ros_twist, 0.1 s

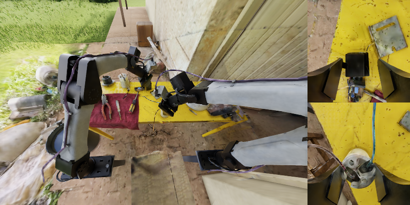R 262 -69 59, 20 55 -81, 93 -38 -2, 57. L 487 29 64, 14 -71 -69, -98 -21 1, 67. Camera 18 24 515, 54 -5 -84, -5 -100 2

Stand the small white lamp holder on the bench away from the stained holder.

right_twist: {linear: {x: 0.004, y: 0.004, z: 0.004}, angular: {x: 0.07, y: -0.02, z: 0.00}}
right_gripper: {position: 0.073}
left_twist: {linear: {x: -0.008, y: 0.003, z: -0.002}, angular: {x: 0.00, y: 0.00, z: 0.00}}
left_gripper: {position: 0.068}
